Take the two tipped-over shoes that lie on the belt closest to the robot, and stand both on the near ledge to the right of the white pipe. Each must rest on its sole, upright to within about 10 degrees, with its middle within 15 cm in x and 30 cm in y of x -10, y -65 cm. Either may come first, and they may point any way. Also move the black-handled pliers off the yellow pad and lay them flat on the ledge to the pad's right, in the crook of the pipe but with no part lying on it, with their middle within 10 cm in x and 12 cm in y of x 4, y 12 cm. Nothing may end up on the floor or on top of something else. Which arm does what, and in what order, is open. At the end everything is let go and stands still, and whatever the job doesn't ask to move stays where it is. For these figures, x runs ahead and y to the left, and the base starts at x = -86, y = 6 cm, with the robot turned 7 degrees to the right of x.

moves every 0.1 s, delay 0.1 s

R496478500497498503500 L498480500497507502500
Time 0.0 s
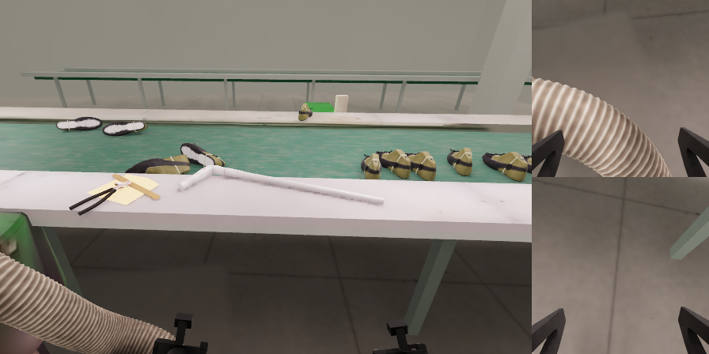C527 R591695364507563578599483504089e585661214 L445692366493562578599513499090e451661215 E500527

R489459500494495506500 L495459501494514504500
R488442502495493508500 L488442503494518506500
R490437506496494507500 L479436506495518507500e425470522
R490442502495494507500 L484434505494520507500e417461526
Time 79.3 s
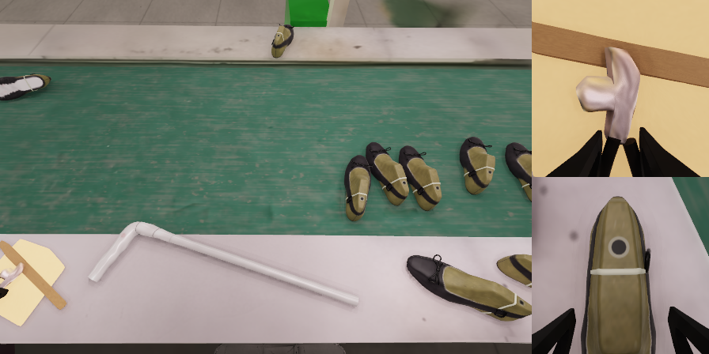C557 R667659285475596516550499587073e673541191 L344673279512594531593501462029e356531205 E500557

hold
hold
R500484501 L501497500
R500469503 L501495500
R502470504 L500494500
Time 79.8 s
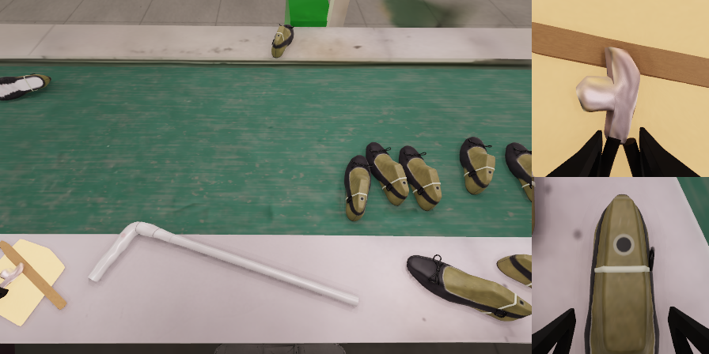C557 R667656285474596514549501587073e673540190 L344673279512594532593501462029e356531205 E500557

R502469506 L500491500
R501473501 L500488500
R498473501 L501487500
R501481502 L500489500
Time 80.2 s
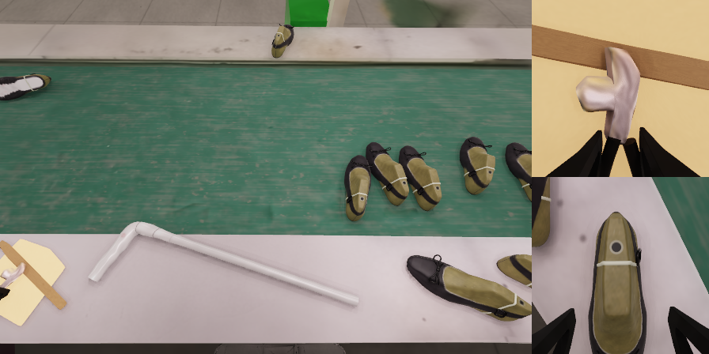C557 R667645286474595515550499587073e672537186 L346673278513594531592500462029e356530204 E500557

R501485501 L496487501
R500485501 L495487502
R499485502 L495486502
R500485503 L496486502
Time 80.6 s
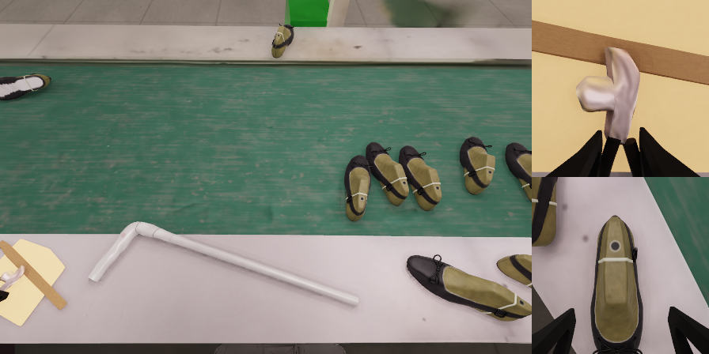C557 R667640287475595515550499587073e671535184 L346672277513595530592500462029e356529204 E500557

R500489501 L497487503
R500490500 L497488503
R499489502 L497488503
R500489502e499492500 L497488503
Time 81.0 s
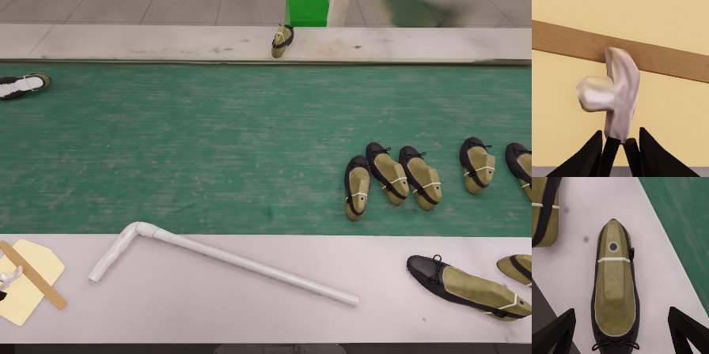C557 R667637287475596515550499587073e671534183 L346671277513595530592500462029e357528204 E500557

R500491501e499492501 L496488503
R500495499 L496489503
R499500497 L496490503
L496490504
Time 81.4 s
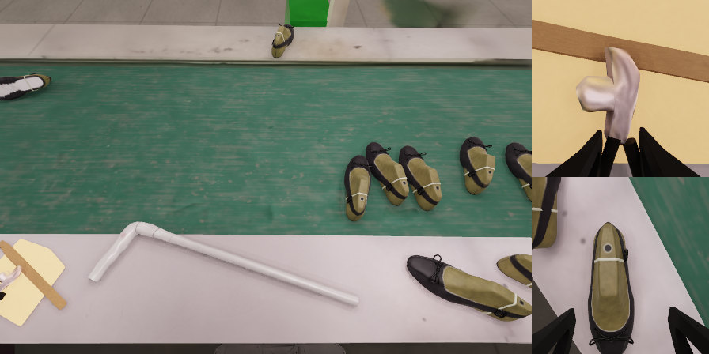C557 R668634288475595516550498587073e671533183 L346670277513595530592500462029e357527204 E500557

L496491503
L497492503
L499495502
L500497502
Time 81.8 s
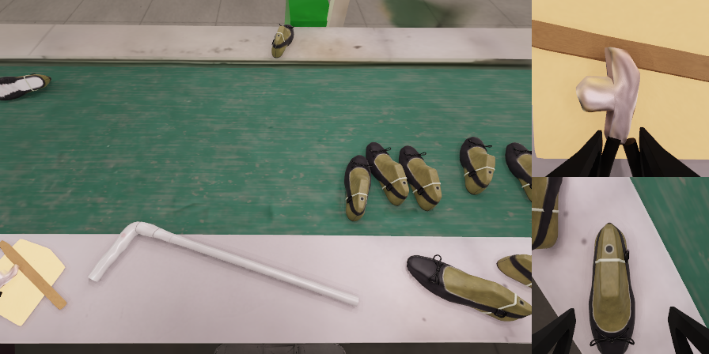C557 R667634288475595516550498587073e671533183 L345668277512595530593500462029e357526204 E500557

L500498502
L500498501
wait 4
L512478500500503499490
L523458500500506499490
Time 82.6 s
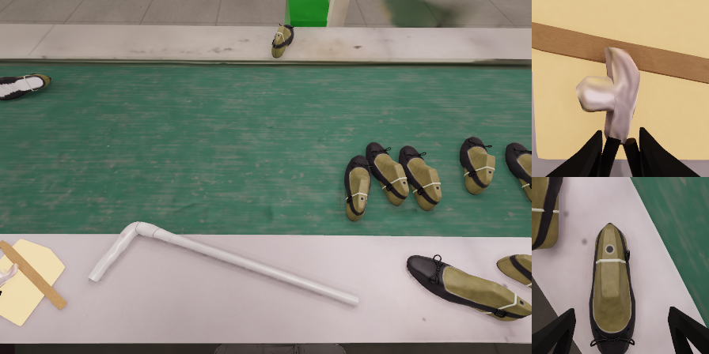C557 R667634288475595516550498587073e671533183 L346667277513595530592499461029e358523203 E500557

L531456500500509500490
L527468501501509502490
L530481497500509502490
L522490496499506500490
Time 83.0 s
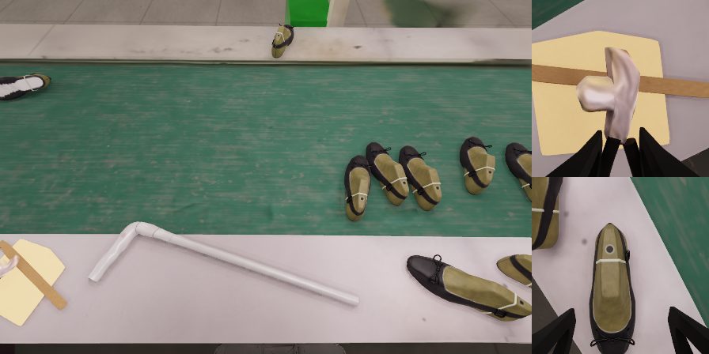C557 R667634288475595516550499587073e671533183 L358653278516594529587500451029e361513201 E500557

L526496498499507500490
L529499499500508501490
L537500498500510501490
L529501497499507499490
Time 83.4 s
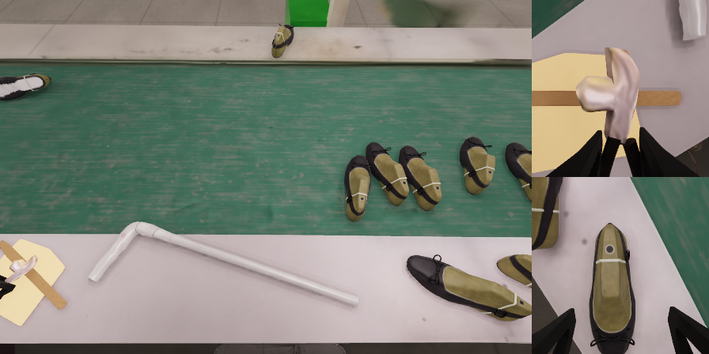C557 R667634288475595516550499587073e671533183 L371652278521594528581499442029e362511201 E500557

L525501497499507500490
L528501496499508501490
L539501496499510500490
L531501496499507499490
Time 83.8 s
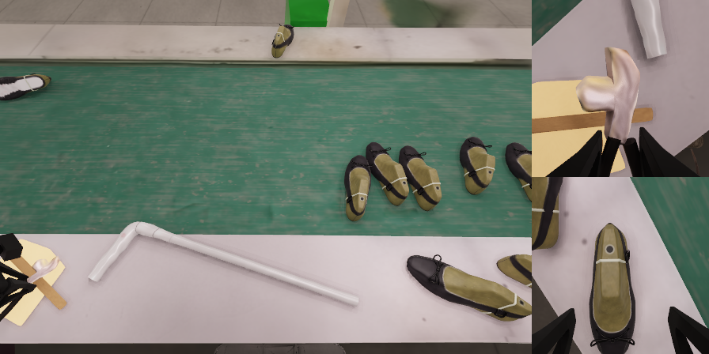C557 R667634288475595516550499587073e671533183 L382651278523594525574500433029e362511202 E500557

L527503497499507500490
L529503497500508501490
L540502498500511500490
L531501496499507499490
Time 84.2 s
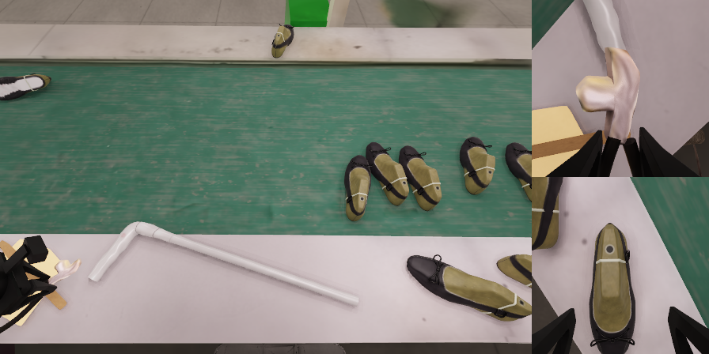C557 R667634288475595516550499587073e671533183 L393650278525594523566501425029e361512204 E500557

L529503496499507499490
L532503496499508500490
L540501497500511500490
L531501497500507499490
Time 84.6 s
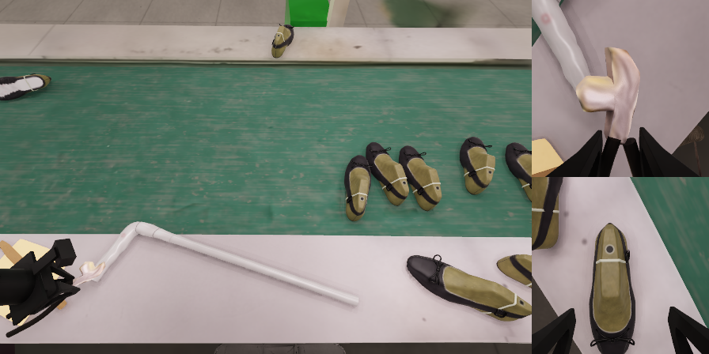C557 R667634288475595516550499587073e671533183 L405651278528594520558500418029e360515206 E500557

L528503495499507500490
L531503496499508500490
L540501498500511499490
L532502496499507499490
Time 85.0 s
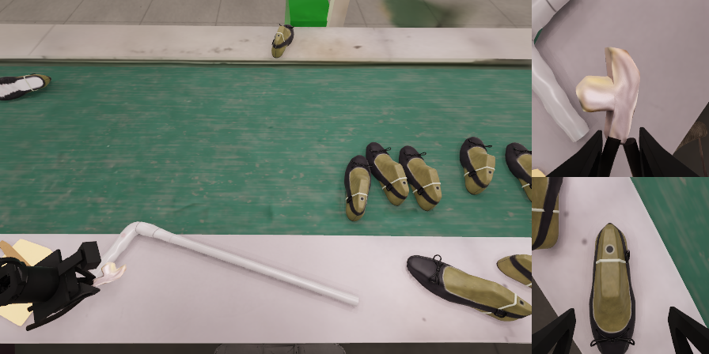C557 R667634288475595516550499587073e671533183 L416651278529594517548501412029e359519208 E500557

L531503494498507499490
L533503495499509500490
L541501497500511499490
L531501496500507499490
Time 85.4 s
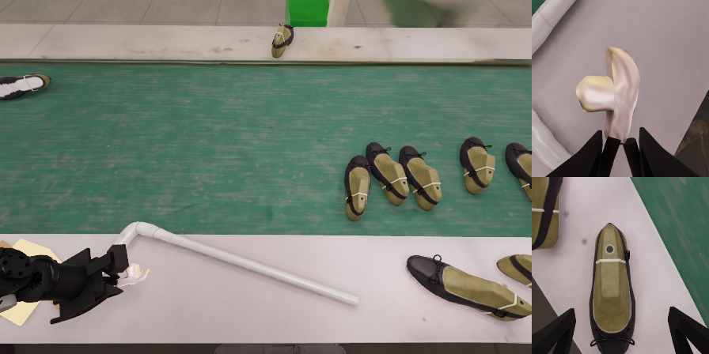C557 R667634288475595516550499587073e671533183 L427651278530594513538501407029e357527210 E500557

L532506494499507498490
L534508495499508500490
L540508498500510500490
L534506495499507497490
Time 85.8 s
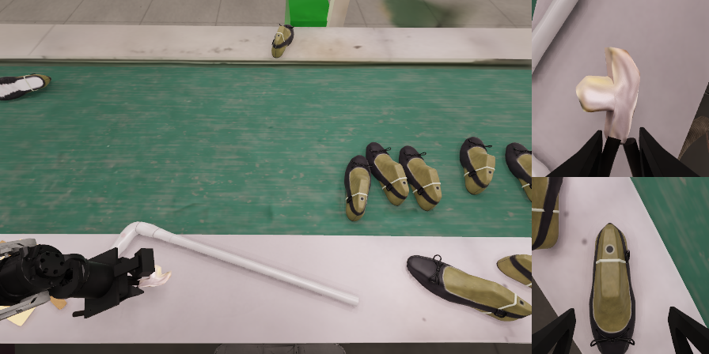C557 R667634288475595516550499587073e671533183 L438653278530595510528501404029e355539212 E500557

L522518493498503497490
L508528496499501500490
L505532498500501501490
L511527496
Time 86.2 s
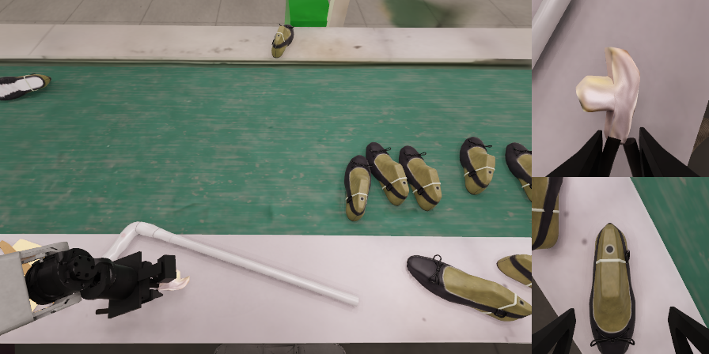C557 R667634288475595516550499587073e671533183 L443661278531595509524501403029e354552213 E500557

L510514494
L505512497
L501512498
L501514498
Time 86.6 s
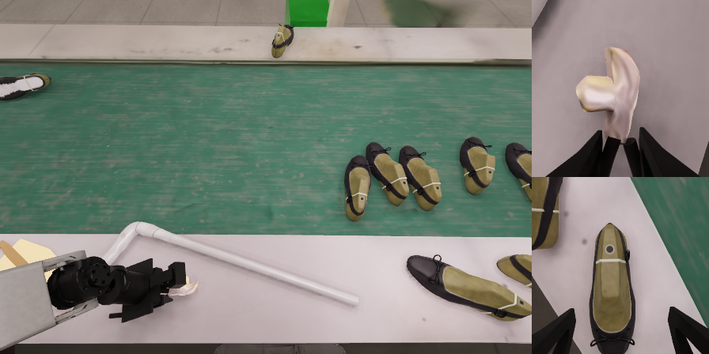C557 R667634288475595516550499587073e671533183 L445667277532594508524500403029e355560213 E500557

L503512497
L505510496
L504509497
L503508498
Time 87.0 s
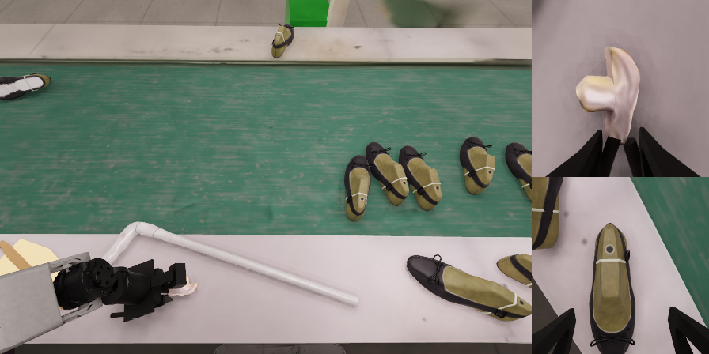C557 R667634288475595516550499587073e671533183 L445671277532594508524500403029e355564213 E500557

L503508497
L503507496
L503504497
L504501497
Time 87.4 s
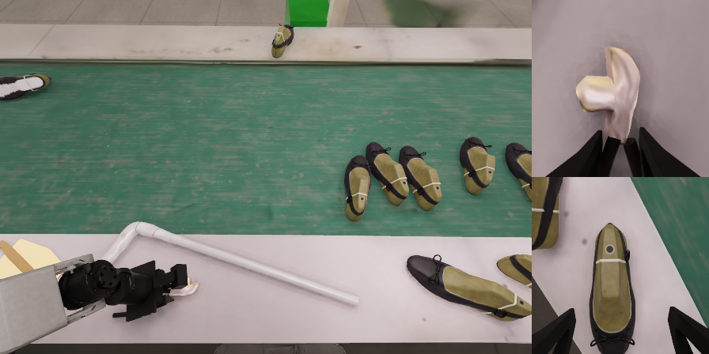C557 R667634288475595516550499587073e671533183 L445673277532594508524500403029e355566213 E500557

L503500497
L503500497
L503501497
L503500497
L503500497
L502499499
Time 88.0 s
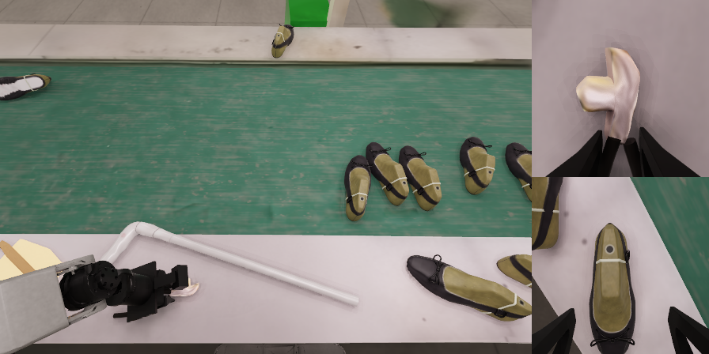C557 R667634288475595516550499587073e671533183 L445673277532594508524500403029e355566213 E500557

hold
hold
L500499499500501500520
L500499500500501500520
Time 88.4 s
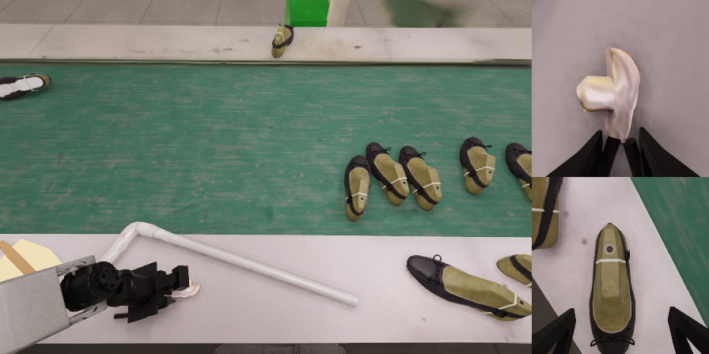C557 R667634288475595516550499587073e671533183 L445673276533594507524499403029e356567213 E500557

L500499500500500500519
L498500501
L498500501
L498499501
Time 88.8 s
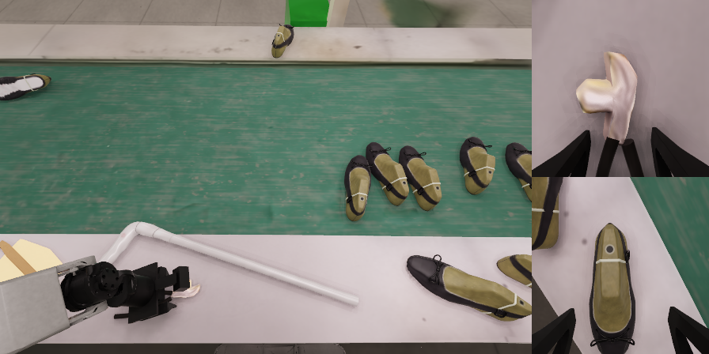C557 R667634288475595516550499587073e671533183 L446673276533594507523499403048e355564213 E500557

hold
L498481500
L497462500
L492450500
L484449505
L483453504
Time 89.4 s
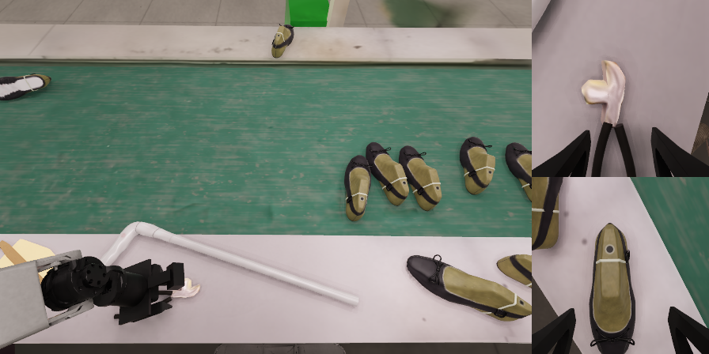C557 R667634288475595516550499587073e671533183 L445658275535594506524498403048e355552213 E500557

L488469502
L490467502
L495478500
L498487499
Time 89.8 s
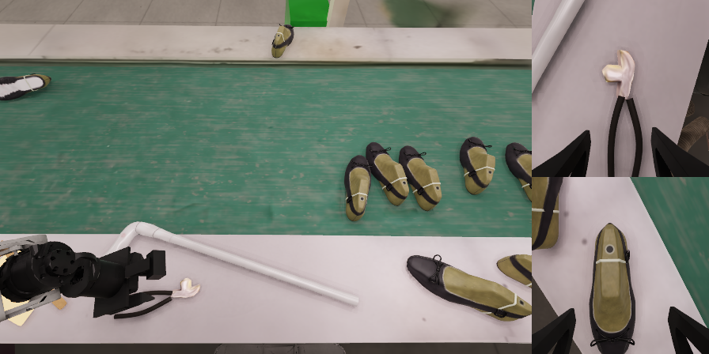C557 R667634288475595516550499587073e671533183 L442646276534594507524499403048e355537213 E500557

L497497501
hold
hold
hold
